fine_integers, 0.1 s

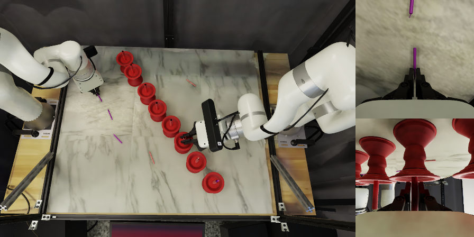R -112 -80 97, -13 87 -47, -99 -14 0, 11. L 122 311 15, 0 0 -100, -55 84 0, 3. Camera -341 -27 947, 35 -3 -94, 1 -100 3
-11209,-7991,9687,-16903,14635,10162,1075,12190,31058,1458,8979,-30078,-69,316

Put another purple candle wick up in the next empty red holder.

-11181,-8010,9659,-16898,14633,10155,820,12291,30871,3618,8992,-30104,102,0
